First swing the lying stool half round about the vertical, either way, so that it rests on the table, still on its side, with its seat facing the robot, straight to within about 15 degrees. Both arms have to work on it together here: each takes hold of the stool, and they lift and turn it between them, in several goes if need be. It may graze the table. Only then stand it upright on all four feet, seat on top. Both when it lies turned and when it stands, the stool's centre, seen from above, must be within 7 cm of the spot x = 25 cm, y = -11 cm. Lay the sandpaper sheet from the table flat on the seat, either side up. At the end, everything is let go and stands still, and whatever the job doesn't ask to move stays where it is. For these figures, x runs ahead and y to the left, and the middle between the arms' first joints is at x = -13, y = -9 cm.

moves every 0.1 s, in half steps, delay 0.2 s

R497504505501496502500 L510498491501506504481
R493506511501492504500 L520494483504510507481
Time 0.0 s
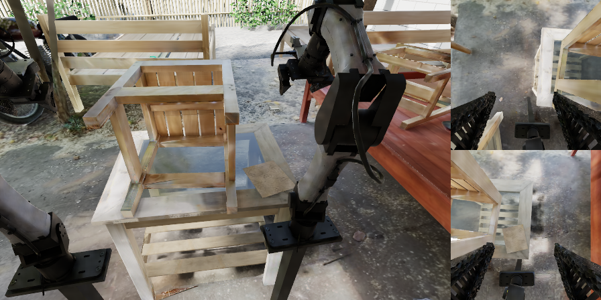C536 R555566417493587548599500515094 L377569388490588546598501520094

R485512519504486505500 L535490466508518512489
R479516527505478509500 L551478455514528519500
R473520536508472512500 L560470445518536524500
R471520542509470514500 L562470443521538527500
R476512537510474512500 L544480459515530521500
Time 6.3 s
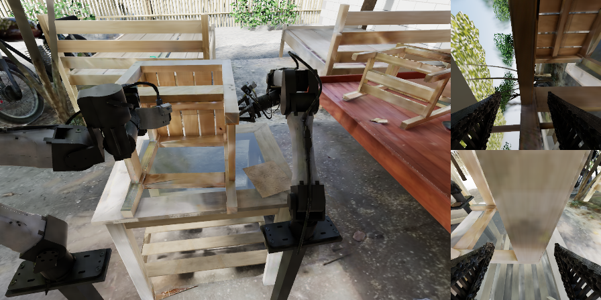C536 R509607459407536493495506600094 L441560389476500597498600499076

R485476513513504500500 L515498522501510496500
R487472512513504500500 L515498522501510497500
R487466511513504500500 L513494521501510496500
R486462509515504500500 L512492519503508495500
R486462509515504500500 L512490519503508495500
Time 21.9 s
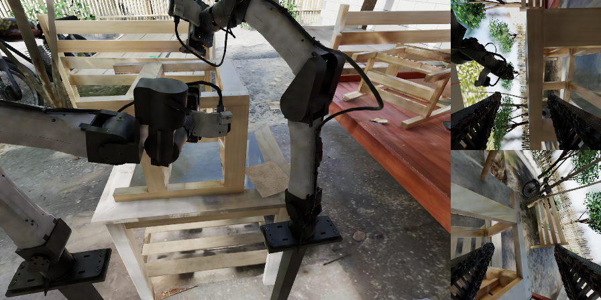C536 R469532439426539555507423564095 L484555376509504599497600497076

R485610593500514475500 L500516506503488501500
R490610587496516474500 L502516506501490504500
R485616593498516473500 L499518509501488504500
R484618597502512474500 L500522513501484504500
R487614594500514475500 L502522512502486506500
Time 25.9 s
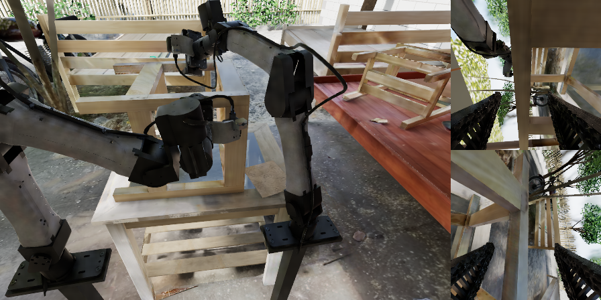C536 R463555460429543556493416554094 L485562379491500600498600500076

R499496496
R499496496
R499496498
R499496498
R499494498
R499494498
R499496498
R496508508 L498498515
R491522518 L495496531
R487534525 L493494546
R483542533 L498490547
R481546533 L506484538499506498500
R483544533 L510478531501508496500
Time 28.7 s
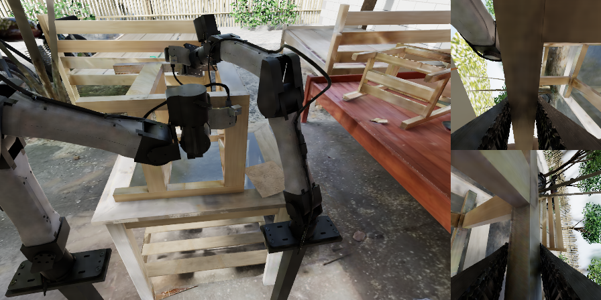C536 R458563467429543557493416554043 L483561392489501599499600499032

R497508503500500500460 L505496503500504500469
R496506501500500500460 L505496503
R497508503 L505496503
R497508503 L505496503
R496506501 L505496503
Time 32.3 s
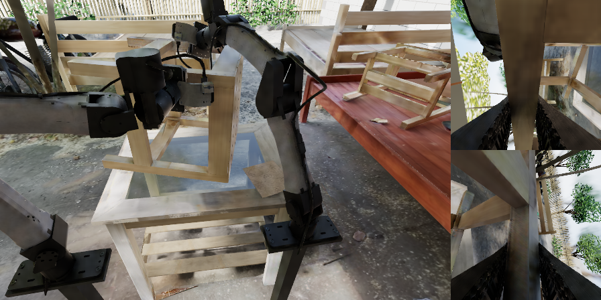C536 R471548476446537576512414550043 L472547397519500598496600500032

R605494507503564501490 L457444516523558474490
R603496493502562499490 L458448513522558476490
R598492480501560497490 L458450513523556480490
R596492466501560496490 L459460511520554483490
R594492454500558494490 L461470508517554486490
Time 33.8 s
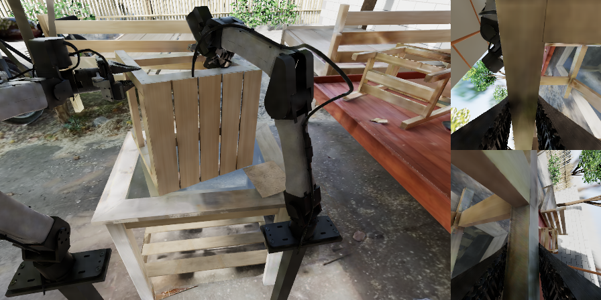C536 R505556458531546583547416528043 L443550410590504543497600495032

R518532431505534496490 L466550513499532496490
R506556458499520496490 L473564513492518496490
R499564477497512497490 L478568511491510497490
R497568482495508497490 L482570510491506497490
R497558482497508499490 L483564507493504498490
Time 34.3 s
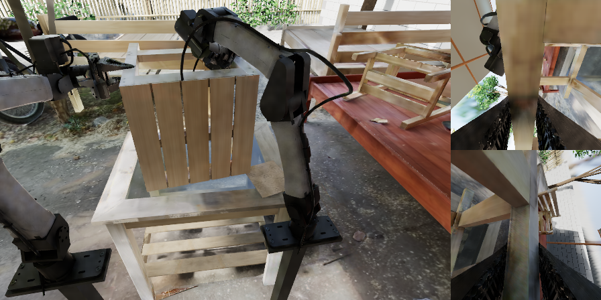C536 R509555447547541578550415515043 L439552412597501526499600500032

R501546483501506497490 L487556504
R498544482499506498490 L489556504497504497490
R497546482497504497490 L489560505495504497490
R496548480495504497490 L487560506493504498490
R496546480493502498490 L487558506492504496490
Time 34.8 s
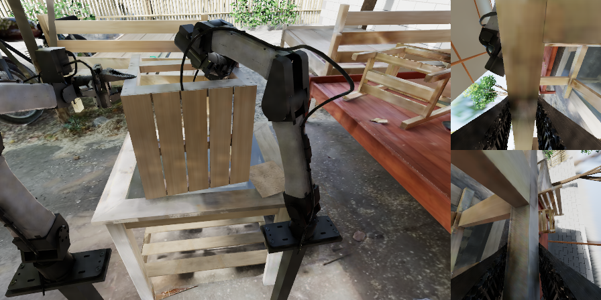C536 R509562447547544577550415517043 L439558412597502525499600497032

R493550479491502497490 L487562506491504497490
R493552477488500495490 L489564505488504495490
R492556475486500496490 L489564505484504497490
R492560475484498495490 L489568505482504497490
R492566475480498496490 L489572505482504495490
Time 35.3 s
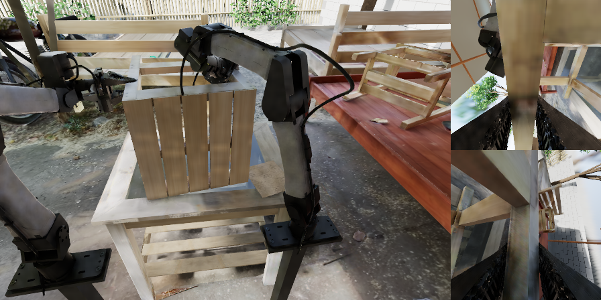C536 R509563448548543577550415516043 L439560412597501525499600500032

R490566476480498496490 L487574506480504496490
R492566473482498495490 L489574505480504496490
R492566475482498495490 L489572505480504498490
R492566475482498495490 L489572505480504498490
R492566475480500496490 L489572505480504498490
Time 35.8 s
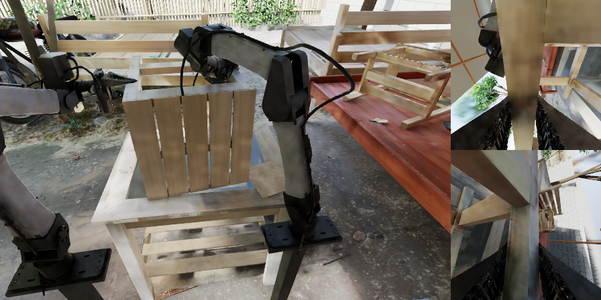C536 R509563448548543577550415516043 L439560412597501525499600500032

R492566475480500496490 L489572505480504498490
R494564475480500496490 L489568505480502498490
R495564476480500496490 L491568505480502498490
R495562478480500496490 L491566505480500498490
R494562481480500496490 L491566505480500498490
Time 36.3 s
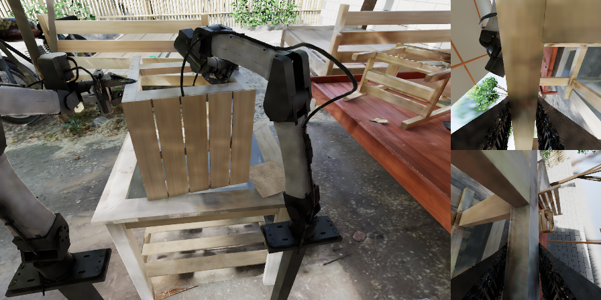C536 R509563447548542577550415515043 L438561412597500523500600500032

R494562481480500496490 L491566505480500498490
R492562482479500494490 L491566505480500498490
R492562482479500494490 L491566505480500498490
R492562482480500496490 L491566505481500500490
R494562481480500496490 L491566505481500500490
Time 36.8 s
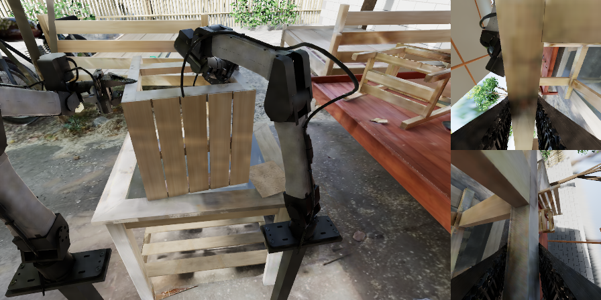C536 R509563447548542577550415515043 L438561412597500523500600501032

R492562482479500494490 L491566505481500500490
R510542486483502478540 L488562510467494496540
R528520489486504462540 L486560515456490493540
R530510489487502460540 L489552512458490494540
R546496494489506453515 L492540513458490494526
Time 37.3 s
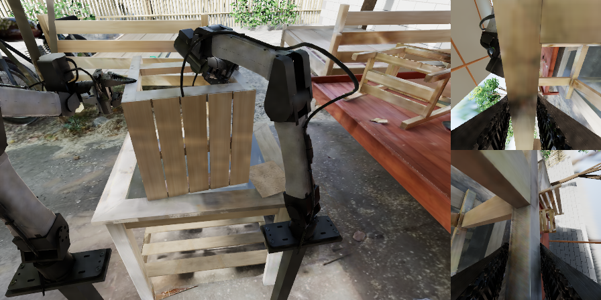C536 R506564446545544578555417515080 L439561411598499521500600504068

R545494490492506461510 L487534511458488494521
R543496489490506469500 L481528506456488493510
R535496485492504482500 L465526503451482490500
R528496483493504492500 L451522498444478488500
R515496487492500502500 L440522496441472487500
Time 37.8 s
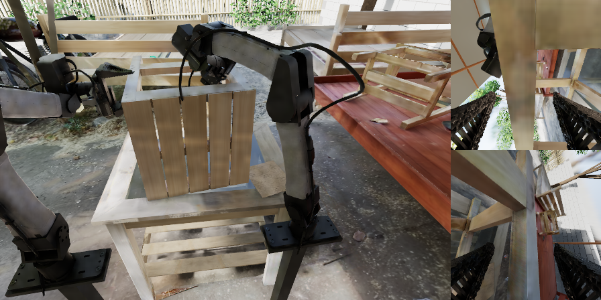C536 R506561445542543580558419512094 L439561410598499520500600504093

R503500491492496509500 L438524496439470486500
R496496493492490513500 L446534494436472484500
R492492494492486515500 L451544492434472483500
R499480498495482512500 L460554492426474479500
R507472502497480511500 L463558490419476477500
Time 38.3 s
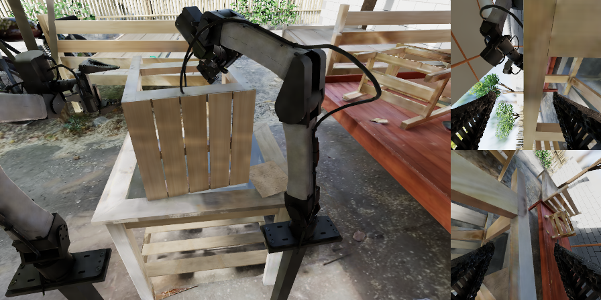C536 R503554443527547584576436511094 L431557406596499529501600500093

R521470512497480505500 L469560493416478474500
R532478521496482499500 L470560492416478472500
R550490539494482494500 L476562491415480470500
R557498549494480494500 L479560492416480472500
R568508558493478492500 L481556493418482471500
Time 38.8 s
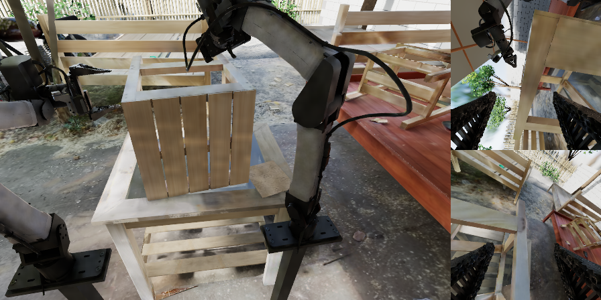C536 R501539442501543590590461518094 L427558401594499534507599484093

R574518561493478492500 L481554493420482473500
R554542552489480485500 L480560498425482473500
R546572561484478484500 L483560499425482473500
R546590567483474486500 L482560497424482471500
R545596563482480483500 L483558499427482475500
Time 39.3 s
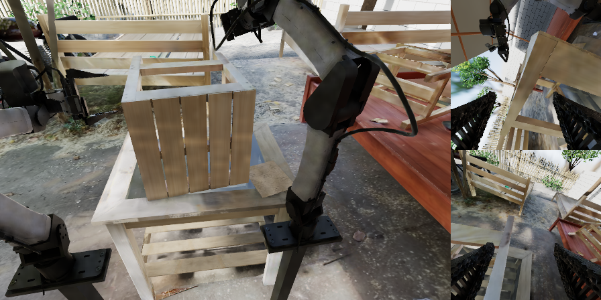C536 R515526450484533593593475525094 L427560396593499536513594468093

R542606562485478486500 L483556499427482475500
R531612559489474491500 L483554499429482474500
R527614552488476489500 L484558501429482474500
R530622556491478490500 L484560501426482473500
R520628550491476492500 L483558499426482471500
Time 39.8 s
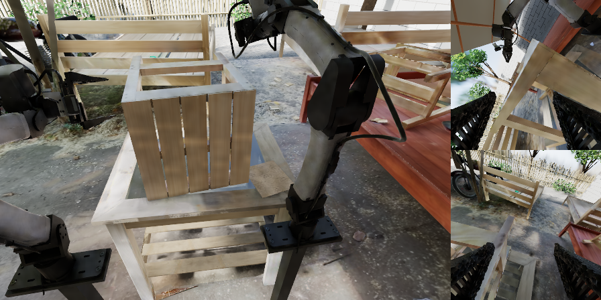C536 R523536459470532590591482537094 L427561392593500537518588456093

R518624545491478490500 L484558501428482472500
R519630540491480492500 L485556500428482472500
R516632537494478494500 L485552500433482473500
R517636534491482492500 L484552501435482474500
R518640530491482492500 L484552501435482474500
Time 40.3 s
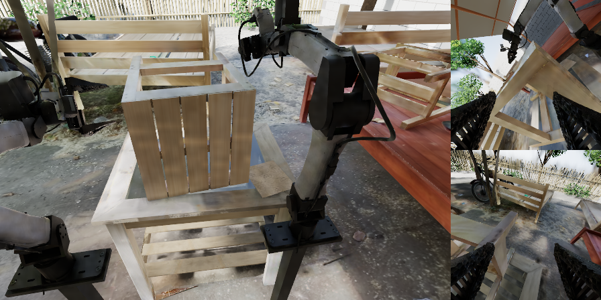C536 R523548464455526585586487550094 L428563389593500538524579443093

R515642529492480494500 L484550503435484472500
R517644528489484493500 L486550502437484474500
R517656528486482496500 L486550502435484474500
R515666527487480498500 L488548502437484474500
R518654524484486495500 L485548505440484475500
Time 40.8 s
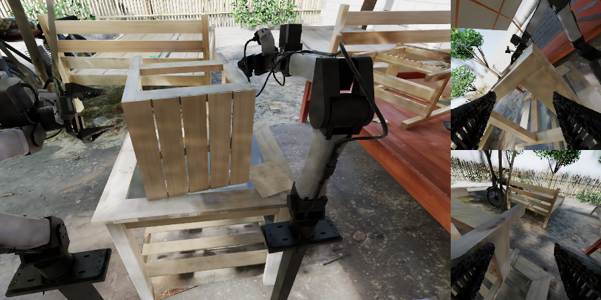C536 R522558465443520579579489560094 L428565386592499539528571435093

R520644523481490493500 L484552509440484475500
R516640516484486497500 L486548509440484475500
R514660512485482500500 L489548505437484474500
R519664513479488498500 L488546508442484474500
R522642516475496495500 L485544513447484477500
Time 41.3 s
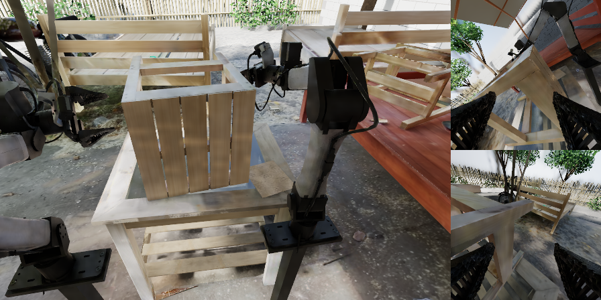C536 R520569465430513570569489571094 L429567383592499539531561427093

R521610514479500494500 L484544517450484480500
R518624509482492497500 L487544512445486477500
R513660507482484502500 L490548509439486473500
R518666509475490500500 L488550510439486473500
R522646510474498498500 L488546514445486477500
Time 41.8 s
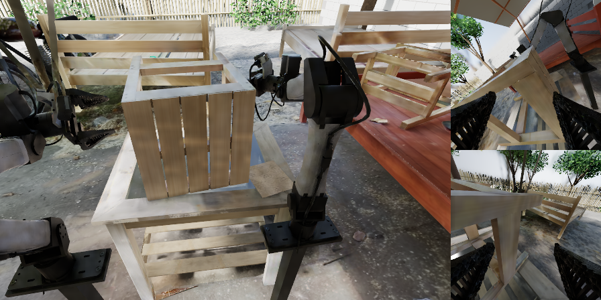C536 R518575465423509564563490577094 L430567382592499538532557424093

R523606507479502494500 L484538517452484479500
R516618505483494499500 L488540514447486477500
R509656503480486502500 L492542513439488473500
R514660506475490501500 L492544513442488476500
R521642506472498498500 L490542516447486479500
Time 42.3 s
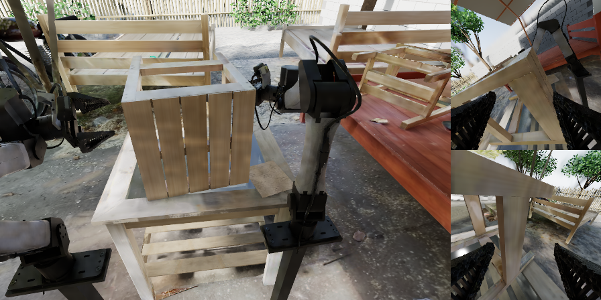C536 R515584464416504554553490584094 L430568381592498538534547419093

R526602504478506496500 L489540518452486479500
R516612505483498499500 L493542517442488476500
R508638506480490504500 L495546516437490474500
R511644507475494501500 L495546518440490475500
R515630508473498500500 L493546519445488477500
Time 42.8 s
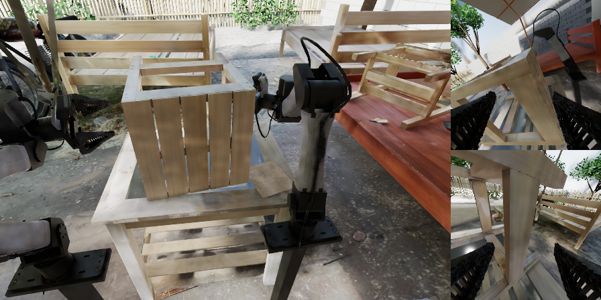C536 R513592463411501545545491589094 L431568380593498537534541416093

R508606506480496502500 L494544521443488478500
R502610508482492503500 L494546521440490477500
R500624513478490505500 L495546523438490475500
R505610515478496503500 L493546523440488475500
R503590516482496503500 L495546523440488477500
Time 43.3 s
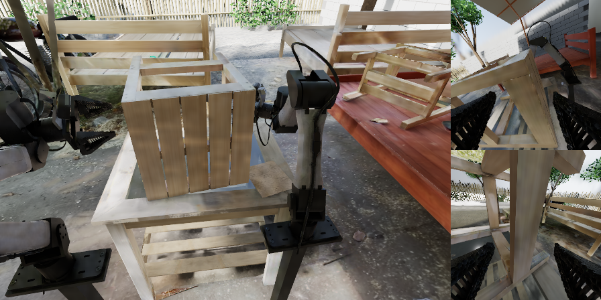C536 R512600462407498536536494593094 L432569379594498535534536413093

R501580516482496503500 L495544523442488476500
R500586519482496503500 L493542525443488478500
R502592520478498503500 L492542528443488478500
R500590521476498503500 L492542528443488478500
R500584525476496503500 L494542527443488478500
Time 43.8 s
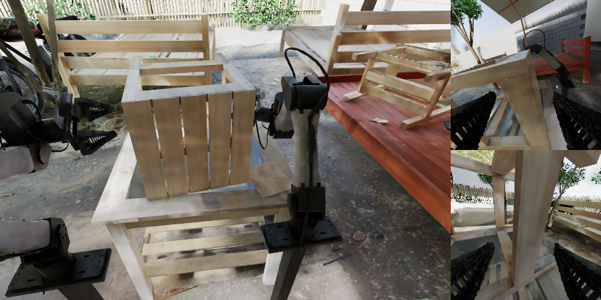C536 R509603462404494526526492596094 L433569379594498533533527409093

R503582524476500503500 L494540527445488479500
R508582525473504502500 L491540526450486480500
R513582521473510502500 L487540527452484481500
R516578524477512501500 L487540527455484483500
R517578526477514501500 L487540527455484483500
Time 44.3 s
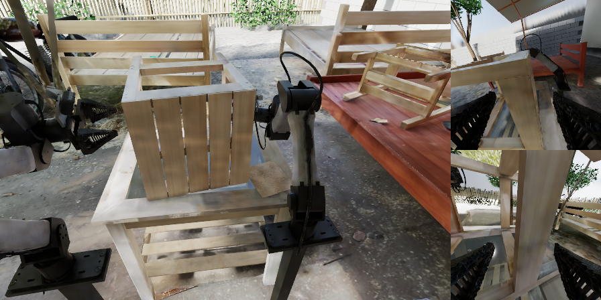C536 R506604462402493517518493598094 L434570379595498532531520407093

R517580526479514500500 L487542527453484483500
R514574525479512500500 L487536527457484484500
R511558522484512501500 L489526524467486487500
R510536518485510500500 L491518519474490489500
R509520516490508501500 L493512513483494493500
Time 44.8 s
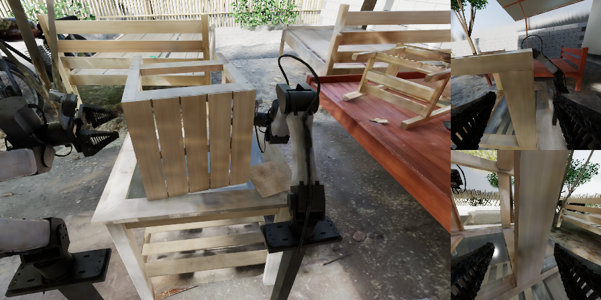C536 R506612462402494519519498598094 L433573380594497535535507407093

R507512510492506500500 L495506506491496497500
R506510506492504500500
R505508503494502500500
R502506499 L501496496
R501504496 L501494496505502503500
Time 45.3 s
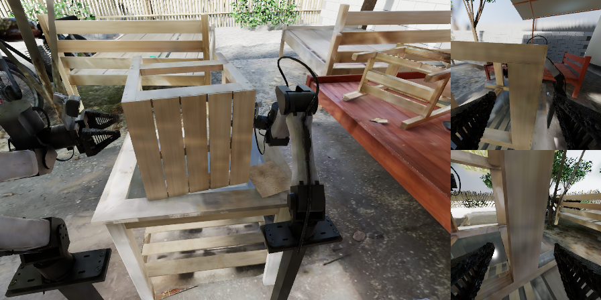C536 R507613464403494523523501597094 L433575382592497539538496408093

R499502496 L501494496505502503500
R499502496 L501496497507502502500
R499502496 L501494497505502503500
R499502496 L501494497505502503500
R499502496 L501494497
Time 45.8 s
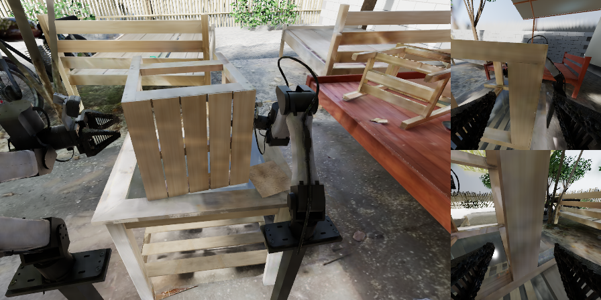C536 R507614465403494523523502597094 L433575382592498539539496408093

R499502496 L501494497
R499502496 L499494498
L499494498
L500494500
L500496500
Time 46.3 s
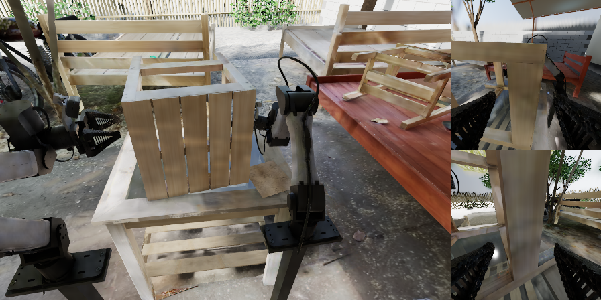C536 R507614464403494523523503597094 L433575382592498539539498408093

hold
hold
hold
R487498500 L514496506
R476498503 L529494512
R466496506 L538492515
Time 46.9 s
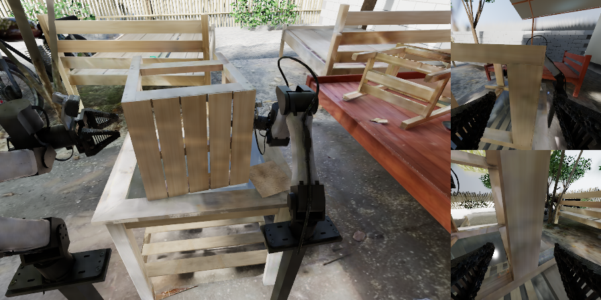C536 R507614464403494523523503597094 L433575382592498538538498408093

R463496509 L539494519
R462494514 L530496522499492498500
R469490516 L524498524499492498500
R477488520 L520500523500492500500
R479486521504504501500 L518500524500492500500
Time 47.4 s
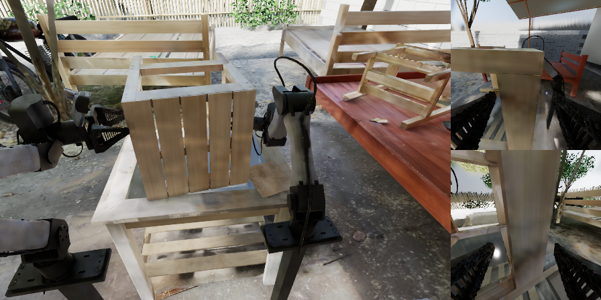C536 R503615464402495522521504598094 L439573383594498535535499406093

R479484521504504501500 L517502522498492501500
R483482518504504501500 L510504520497492499500
R483484518 L512506519497494499500
R481482519506502500500 L514506519497494499500
R484480517506502500500 L513504515
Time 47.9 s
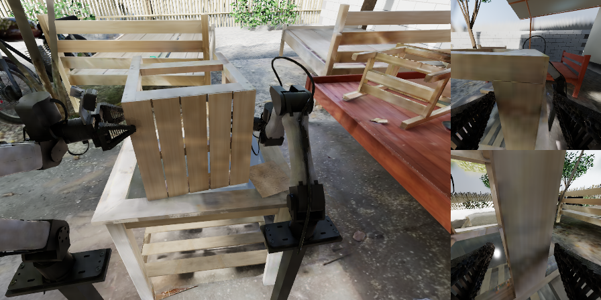C536 R500616464403495522522505597094 L442572385593498536536500407093

R486480517507502502500 L506500513
R490482516507502502500 L502500512
R492482515507502502460 L504500511500496500460
R492482513507502502460 L504500511500496500460
R492482513506502500460 L503500510500496500460
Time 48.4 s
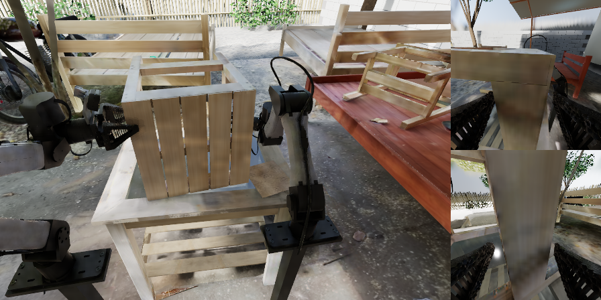C536 R499616465403496523522505597085 L444573385593498537537498407085

R489482504506496500460 L504502505500500500460
R489482504506496500460 L504502505500500500460
R490482503506498500460 L504502505500500500460
R490482501506498500490 L503502503
R491484499506498500490 L503500501
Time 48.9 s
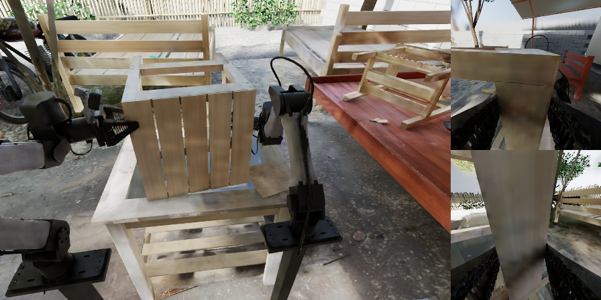C536 R500616467403496525524505597063 L444573386592498538538498408067

R491484499506498500490 L503500501
R491484499
R493484498
R493484498
R493484498
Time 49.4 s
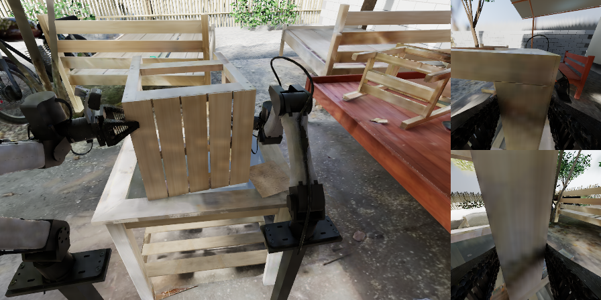C536 R499616467403496524524505597063 L444573387592498539539498408067

R493484498
R496460501513500502490 L502472499510500499490
R502436506520502502490 L501444496519500500490
R501410502524502503490 L500420494523500499490
R500384500528502504490 L500394492527500500490
R503372489524500503490 L500366487526498496490
R504360478521500502490 L502342480524498495490
R504366478523500501490 L501358477527498494490
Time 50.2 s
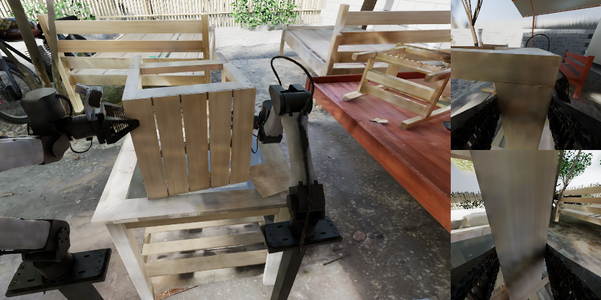C536 R499615468403497524524507597063 L444571388592500538538496408067

R507368475528502502490 L501368470532500494490
R509374468521500500490 L501364470525500494490
R510380457508498498490 L504348474514500491490
R509380462513498500490 L504360472517500493490
R508380453506496500490 L502356472512500492490
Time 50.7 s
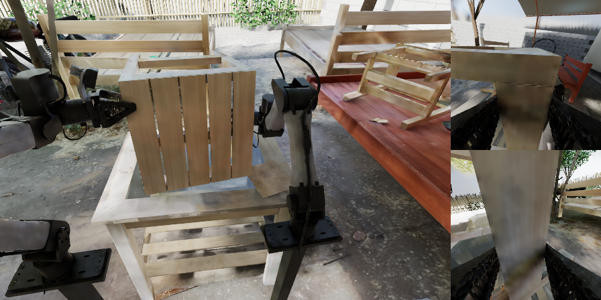C536 R499611465403502522522516596063 L444561388592502540540486409067

R509386443497492499490 L502356474506500492490
R511392429486490496490 L502348479495498489490
R512392425480490496490 L500348481490498488490
R514396424478490496490 L497360484488498487490
R513404422476490497490 L496372489483500486490
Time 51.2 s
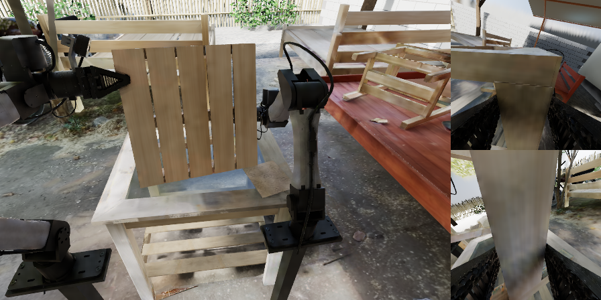C536 R499605457402509519520531593063 L444545389591505542541470414067

R514410424474490496490 L494384494481500485490
R513410427474492498490 L489390499479498486490
R513402435478492496490 L487394500481498485490
R511394442480494498490 L485394500483498486490
R512396446480494496490 L482404503483498484490
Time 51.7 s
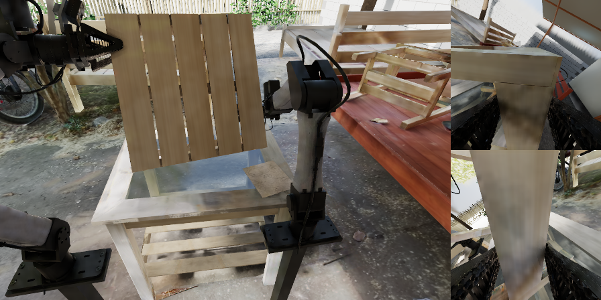C536 R500601446403520512520552583063 L443529392590510543541446427067

R512400446480496496490 L480410504484500484490
R513406448480498496490 L478418505484500484490
R513410448480498496490 L478422505484500484490
R514414450479498494490 L477428507484500484490
R514416452479498494490 L477432507484502484490
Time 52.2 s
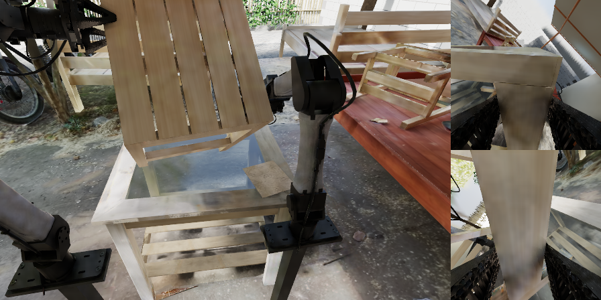C536 R501598438405531502524569568063 L439520401589513544539426445067

R513424454477500495490 L475440508484502484490
R511434455475500495490 L474450510483502484490
R511444455472498496490 L473462513483502484490
R509446455470498497490 L471466513482502483490
R506452458466498498490 L469476516482502483490
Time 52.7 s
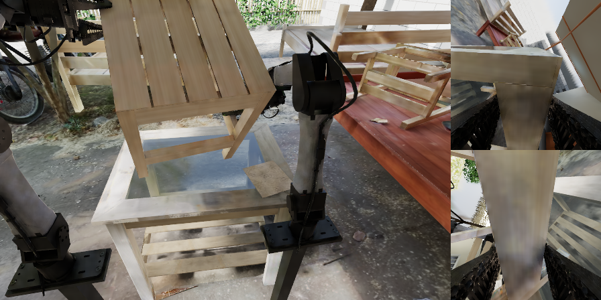C536 R502596431409542495533577555062 L434517410589515544533413463067

R504460459460500500490 L469484520480502483490
R503466461458500500490 L466492525480502483490
R501466464458502500490 L466496525480502483490
R501470468458502500490 L465502523480500483490
R497470471461502502490 L463506524480500483490
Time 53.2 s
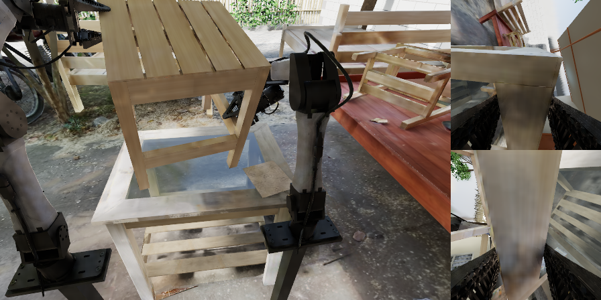C536 R503598427415550485540581542061 L428522420589516542525405482067

R499464477470504505490 L475490508489500487490
R498468480470506505490 L475496508491500486490
R498472482472506505490 L475502508491500486490
R498470486475506506490 L478498503494502487490
R496480487473506506490 L476510510491502486490
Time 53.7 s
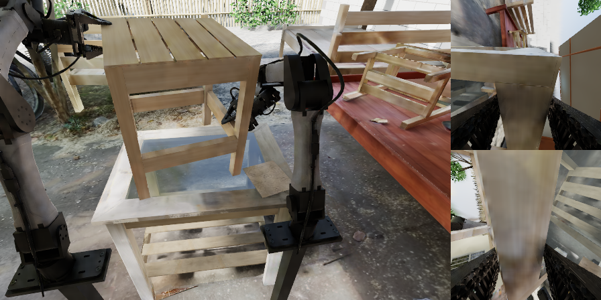C536 R502603425419553474546584528061 L422532429589517542519402499067

R498486488472506505490 L473522515489502485490
R500482487474506504490 L478516509491502486490
R501480489481508506490 L482508502496502489490
R503476491488508508490 L489500491501502491490
R504480492491508511490 L493494483504502492490
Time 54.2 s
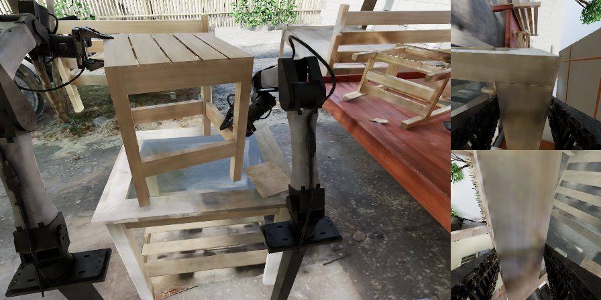C536 R501609424421553468549585520061 L418543435589518542515402509067

R504488492492508513490 L495500483505500494490
R504496492492508513490 L497504484
R504504492490508516490 L500508485
R506516492492506513490 L503518491497500499490
R508526491492506513490 L505528494495500497490
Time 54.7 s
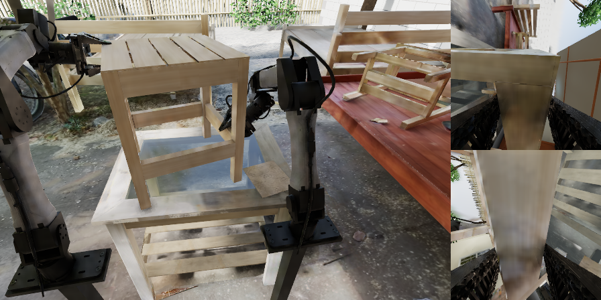C536 R501610424423555468551583521061 L416545434589515543513401508067

R510534491491506511490 L506534498491500499490
R509538489491504511490 L506538498489500499490
R512544490491504511490 L508540500487500500490
R513550489490504509490 L509544501487500500490
R513556489490504509490 L507550502485500500490
